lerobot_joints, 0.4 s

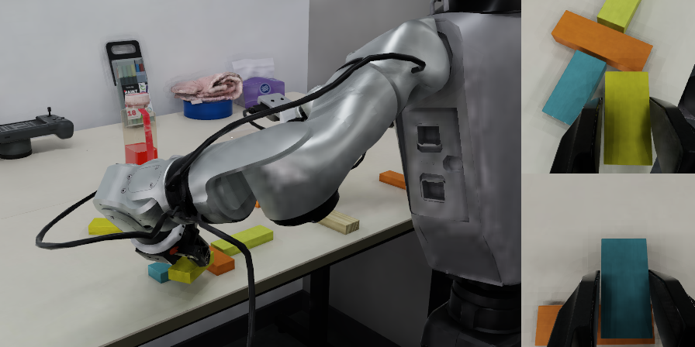R joints -55 -13 39 10 82 38 -72, 362 -11 44, 70 1 -72, 1 -100 0, 29. L joints 20 68 13 6 -28 -7 -68, 180 268 41, 31 -63 -71, -89 -45 2, 29. Camera -393 630 386, 73 -60 -34, -63 -77 0
{"right_j1.pos": -54.7, "right_j2.pos": -12.5, "right_j3.pos": 38.9, "right_j4.pos": 9.9, "right_j5.pos": 81.9, "right_j6.pos": 38.2, "right_j7.pos": -71.6, "right_grip.pos": 35, "left_j1.pos": 19.7, "left_j2.pos": 68.5, "left_j3.pos": 13.2, "left_j4.pos": 5.8, "left_j5.pos": -28.3, "left_j6.pos": -7.4, "left_j7.pos": -68.2, "left_grip.pos": 35}

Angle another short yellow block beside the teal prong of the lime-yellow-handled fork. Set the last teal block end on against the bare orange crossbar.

{"right_j1.pos": -62.5, "right_j2.pos": -6.8, "right_j3.pos": 40.6, "right_j4.pos": 27.5, "right_j5.pos": 78.2, "right_j6.pos": 35.7, "right_j7.pos": -62.1, "right_grip.pos": 0, "left_j1.pos": 19.1, "left_j2.pos": 67.3, "left_j3.pos": 11.5, "left_j4.pos": 5.9, "left_j5.pos": -26.6, "left_j6.pos": -8.0, "left_j7.pos": -66.9, "left_grip.pos": 0}
